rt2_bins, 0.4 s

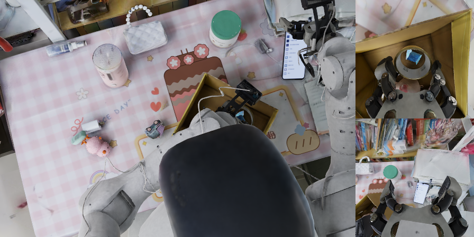R 456 -424 255, 82 -6 -57, -8 -100 -1, 120. L 268 -203 63, 11 -47 -87, -88 -46 14, 93. Camera 135 40 1337, 15 -6 -99, -34 -94 0

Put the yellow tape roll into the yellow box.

0 128 128 128 128 128 128 0 128 128 119 128 128 128 144
